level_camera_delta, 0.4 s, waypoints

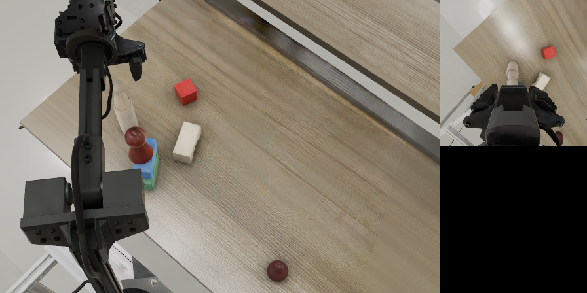R -150 653 421, 0 100 3, 98 0 21, 50. Camera 833, 0 91 42, 100 0 0

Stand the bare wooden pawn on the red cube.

R499538499498500499500
